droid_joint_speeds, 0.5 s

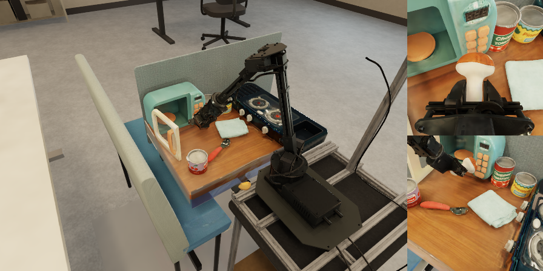R joints 26 16 35 -82 27 -61, 350 83 77, 62 -22 -76, -33 -94 0, 23. Camera -306 438 664, 66 -37 -66, -49 -87 0

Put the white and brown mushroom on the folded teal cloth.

[-0.38, 0.20, 0.13, -0.32, 0.25, 0.81, 0.80]
